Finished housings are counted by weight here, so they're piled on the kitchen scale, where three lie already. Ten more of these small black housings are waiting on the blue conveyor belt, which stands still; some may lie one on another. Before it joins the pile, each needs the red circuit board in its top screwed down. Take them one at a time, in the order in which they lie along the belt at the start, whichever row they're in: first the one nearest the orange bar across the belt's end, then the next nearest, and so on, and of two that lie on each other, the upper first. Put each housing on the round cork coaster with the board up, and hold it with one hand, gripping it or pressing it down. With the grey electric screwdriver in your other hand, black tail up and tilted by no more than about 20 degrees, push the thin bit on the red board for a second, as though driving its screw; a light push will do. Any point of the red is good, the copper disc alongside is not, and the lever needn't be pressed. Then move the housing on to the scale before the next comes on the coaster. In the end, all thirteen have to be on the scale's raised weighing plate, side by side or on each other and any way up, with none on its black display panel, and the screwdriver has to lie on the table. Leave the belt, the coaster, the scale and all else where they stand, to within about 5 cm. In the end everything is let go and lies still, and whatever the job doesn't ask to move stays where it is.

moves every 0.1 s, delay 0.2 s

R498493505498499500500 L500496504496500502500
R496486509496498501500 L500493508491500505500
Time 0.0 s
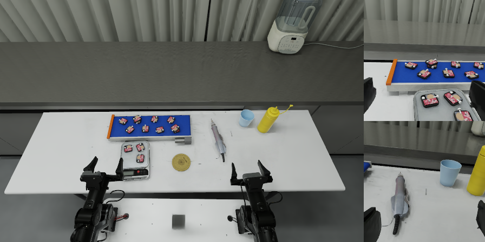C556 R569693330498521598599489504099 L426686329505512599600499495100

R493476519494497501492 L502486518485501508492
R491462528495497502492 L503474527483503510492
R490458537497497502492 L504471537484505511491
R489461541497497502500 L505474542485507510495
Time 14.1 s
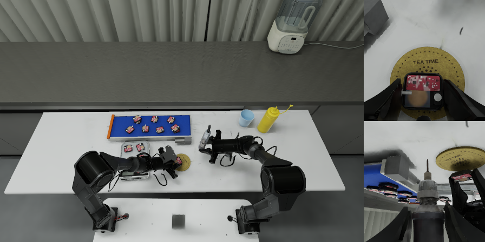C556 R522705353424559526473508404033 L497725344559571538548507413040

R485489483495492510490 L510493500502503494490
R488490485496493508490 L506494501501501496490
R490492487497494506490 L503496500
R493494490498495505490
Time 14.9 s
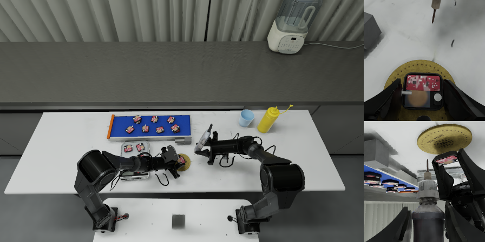C556 R517703349416552518479500402033 L501723344564567537546505411040

hold
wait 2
R493503498500496500490 L500505500500500501490
R485506497499493500490 L500510500499500501490
R487505498499494500490 L500510500
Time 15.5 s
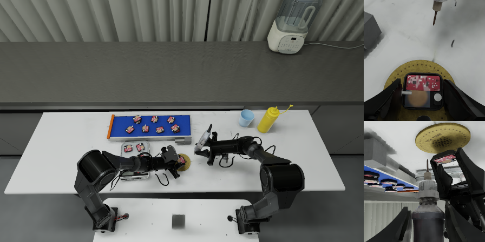C556 R517703348416552517480499402033 L501723344564567537546505411040

R486504500500495500490 L500510500499501502490
R487503501500495500490 L500508500
R487503502500495500490 L500507500499501502490
R489503502500496500490 L500507500
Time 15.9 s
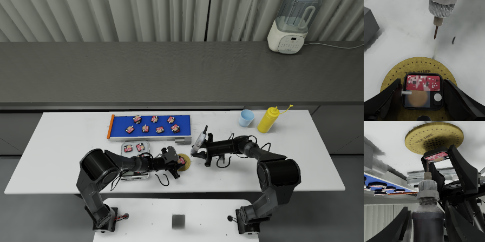C556 R512705347415552510486497401033 L501726344564568536546504411040

R491502502 L500506500
R492501502501497500490 L499505500
R492501502501496500490 L500503500
R492501503501495500490 L500503500
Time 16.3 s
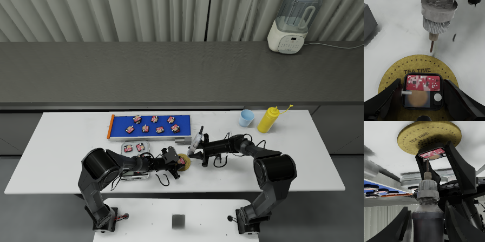C556 R509707346415552505491495401033 L501727344563569536546504411040

R493501502501495500490 L500503501
R495499501501496500490 L500503501
R498499500501497499490 L500502500
R499498500501497499490
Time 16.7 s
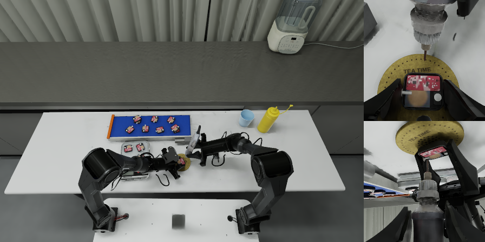C556 R507708347414552503494495400033 L501727344563569535546504411040

R499498500
R500498500
R500498501
R500498501
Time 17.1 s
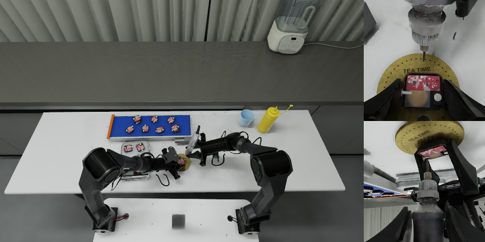C556 R506708346415552502495495400033 L501728344563569535545504411040

hold
hold
hold
hold
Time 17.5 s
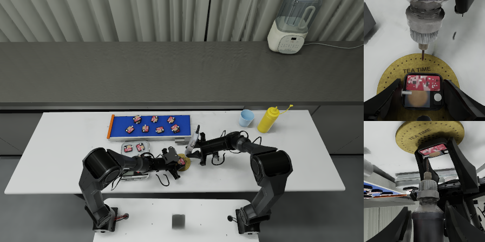C556 R506707347415552501496496400033 L501728344563569535545504411040

R496502498500499500490 L500502500499500501490
R492505496499497500490 L500504500
R491510496498497500490 L499505500
R493512498497498500490 L498506500498499501490
R495509500 L498504500
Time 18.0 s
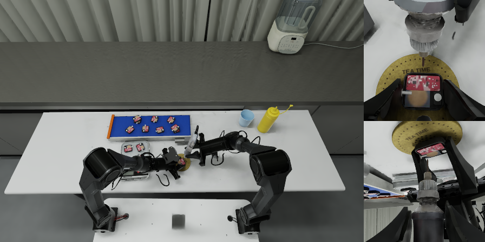C556 R505709345415553498499494400033 L501728344563570535544504410040

R497507502498500500490 L499503500
R498506503 L499503499
R499506503499500500490 L498503499
R499507502499500499490 L498503500
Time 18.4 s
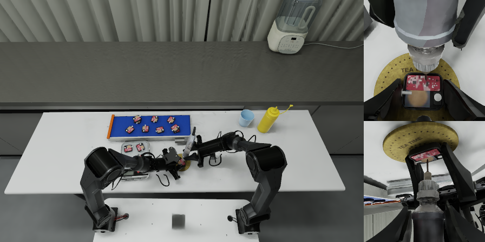C556 R503712345415553494501490400033 L501729343563570534544504410040

R499507503499500499490 L498503500
R500508503498500499490 L498503499
R501508502 L498503499
R501508501 L498502499
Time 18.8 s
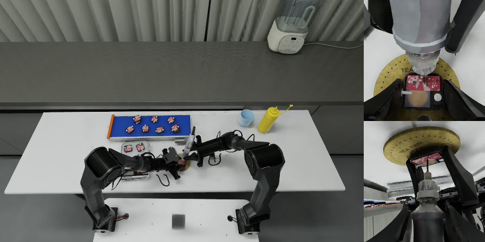C556 R503713346415553493501489401033 L501729344563570534545503411040

R502507500 L499502499
R502507500 L499502499
R502507500 L499502499
R502507500 L499502499
R502507500 L499502499
R502507500 L499502499
R502506500 L499502499
R502506500 L499502499
R502506500
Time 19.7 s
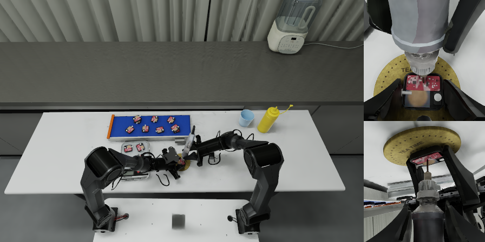C556 R503713346415552493501488401033 L501729344563570535546503411040

R502505500
R502505500
R502505500
R501505500
R501505500
R502505500
R502505500
R502505500
R502505500
R502505500
R501505500
R501505500
R502504500
R502502500501501499490
R502502500 L500500500500500501514
R502502500 L500500500500500501508
R502503500
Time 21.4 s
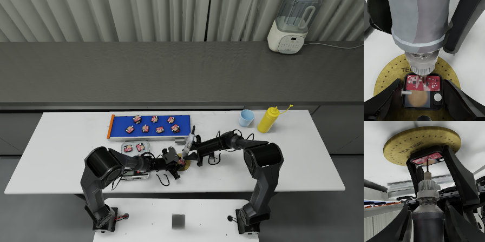C556 R503713346415552493501488401033 L501729344563569535545504411043

R502503499 L499501498
R502502499 L499501499
R502502499 L499501499
R502502500
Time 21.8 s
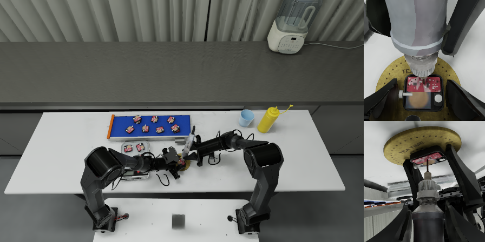C556 R503713346415552493501488401033 L501729344563569535544505411048

R502502500 L499501499499499501461
R502502500 L499501499499500501461
R502503500 L499501500500500501469
R501502500 L499501500500500501469
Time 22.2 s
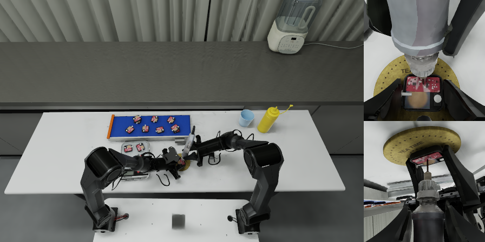C556 R503713346415552493501488401033 L501729344563570535546503411040

R501502500 L499501500500500501469
R502502500
R502502500
R502502500
R501502500
R501502500
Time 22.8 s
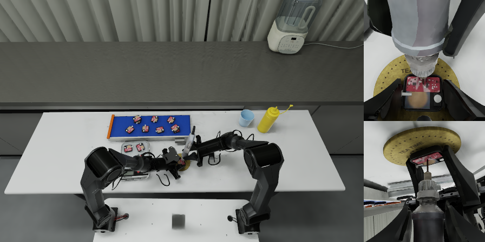C556 R503713346415552494500488401033 L501729344563570535546503411040

R501502500
R501502500
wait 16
R502487498505500500490
R502472495509500502490
R509462497508502502490 L498494500501500499490
R512453500506504504490 L498488501502500498490
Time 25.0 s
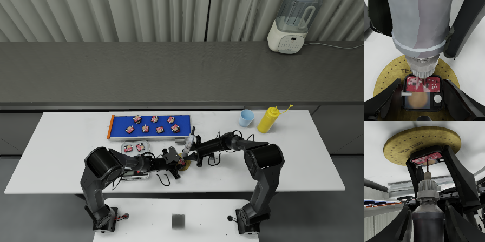C556 R504713345417555496499492400033 L501729344563570535545503411040

R517453503504507507490 L493476501504498496490
R521459505503510508490 L489464502506497494490
R520471504502509508490 L479462505506493493490
R516479503501508509490 L473463508506491492490
